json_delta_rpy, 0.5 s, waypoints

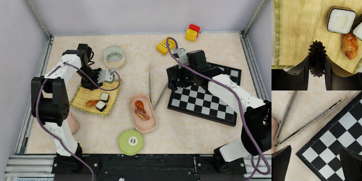R 344 -145 126, 54 39 -75, 47 -88 -11, 86. L 359 258 67, 2 -29 -96, -100 5 -4, 26. Camera -160 15 960, 48 3 -88, 1 -100 -4

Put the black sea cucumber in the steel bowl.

{"right": {"position": {"x": 0.1, "y": 0.1, "z": 0.2}}, "left": {"position": {"x": 171.7, "y": -84.8, "z": 52.8}, "rotation": {"roll": -1.1, "pitch": -19.7, "yaw": -9.6}, "grip": 0.00}}
